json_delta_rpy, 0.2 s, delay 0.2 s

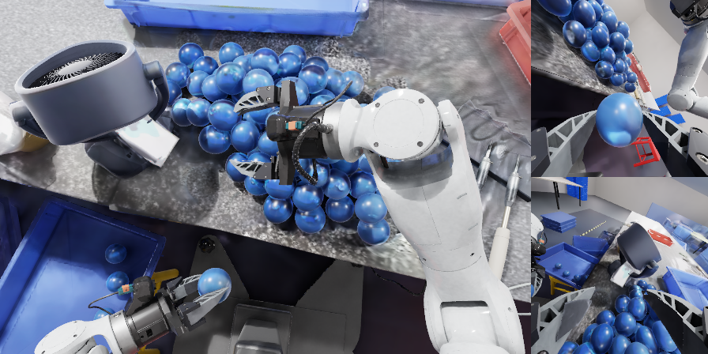R 405 87 267, 4 86 -50, 95 13 30, 78. L 167 104 91, 59 -76 -29, -28 -53 80, 60. Camera 198 8 771, 28 6 -96, 17 -99 -1

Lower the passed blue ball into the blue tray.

{"right": {"position": {"x": -1.7, "y": -1.0, "z": -1.6}, "rotation": {"roll": 0.1, "pitch": 0.1, "yaw": 0.2}, "grip": 1.00}, "left": {"grip": 0.63}}
